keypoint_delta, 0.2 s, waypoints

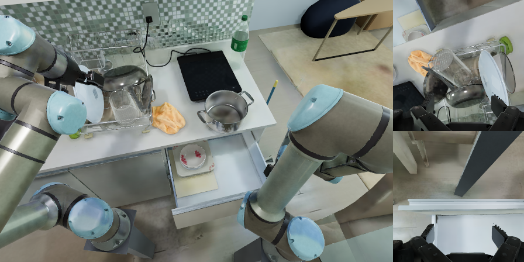R 404 1029 397, -6 95 -31, -97 -13 -21, 88. L -344 542 529, 5 89 46, -100 0 10, 88. Camera 949, 2 84 55, 100 -2 0

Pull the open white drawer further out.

R499504497501499499501499498
